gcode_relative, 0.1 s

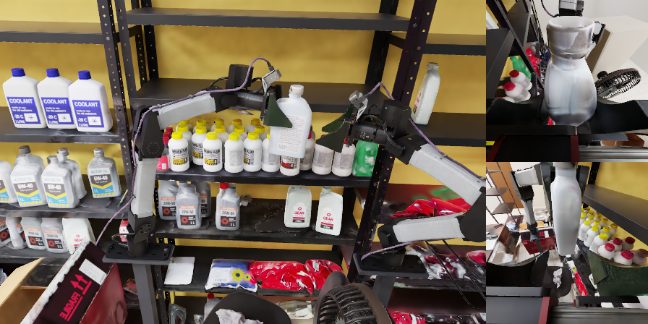R 156 -168 583, 32 94 5, 94 -33 6, 86. L 179 -67 617, -25 -96 -10, -97 25 1, 62. Camera -806 45 986, 88 3 -47, 4 -100 2

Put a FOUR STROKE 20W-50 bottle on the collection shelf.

T1 G91 G1 X0.5 Y0.2 Z0.1 A0.0 B0.0 C0.0 S87.0
T2 G91 G1 X0.0 Y0.0 Z0.0 A0.0 B0.0 C0.0 S23.5
